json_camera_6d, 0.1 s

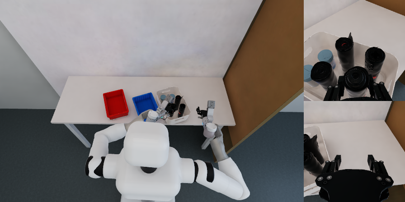R 365 55 1207, 11 -46 88, 99 10 -7, 57. L 151 41 1247, 59 -25 77, 73 56 -38, 40. Camera 1236, 0 -56 -83
{"right": {"position": [0.365, 0.055, 1.207], "rotation": [0.050, -0.880, -0.472, 0.993, 0.097, -0.075], "gripper": 0.057}, "left": {"position": [0.151, 0.041, 1.247], "rotation": [0.338, -0.787, -0.517, 0.733, 0.564, -0.379], "gripper": 0.040}}

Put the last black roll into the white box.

{"right": {"position": [0.365, 0.055, 1.207], "rotation": [0.050, -0.880, -0.472, 0.992, 0.096, -0.076], "gripper": 0.058}, "left": {"position": [0.150, 0.045, 1.253], "rotation": [0.341, -0.789, -0.512, 0.735, 0.563, -0.378], "gripper": 0.028}}
